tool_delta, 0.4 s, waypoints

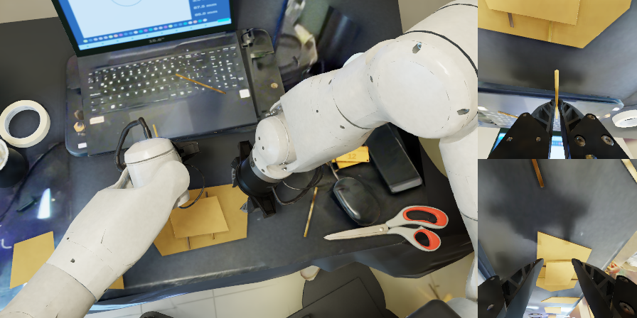R -4 914 242, -33 94 -12, 32 -1 -95, 50. L -156 898 332, -15 87 47, -95 0 -32, 3. Camera 965, 0 94 33, 100 0 0

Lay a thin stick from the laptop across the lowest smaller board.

R613473457495532474474 L613495457508499515497
